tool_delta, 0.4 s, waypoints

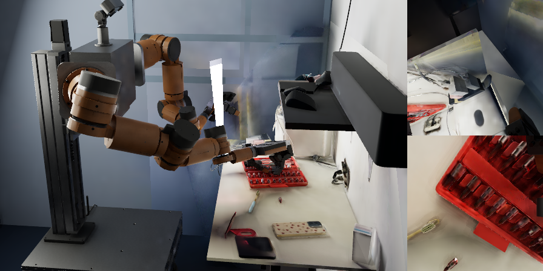R 293 833 1832, 14 99 -1, -99 14 -2, 12, tips -98 -85 137, -89 -102 138, -55 -105 135, -38 -91 42, -19 -109 34. L 158 724 2338, 93 36 -12, 1 30 96, 151, tips -94 46 167, -183 207 116, -159 231 111, -37 91 43, -19 109 34. Camera 857, 0 34 94, 100 0 0

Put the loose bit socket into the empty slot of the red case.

R503496498506501502499t501500500i501501501m500500500r500500500l500500500 Lt500500500i500500500r500500499l500500500
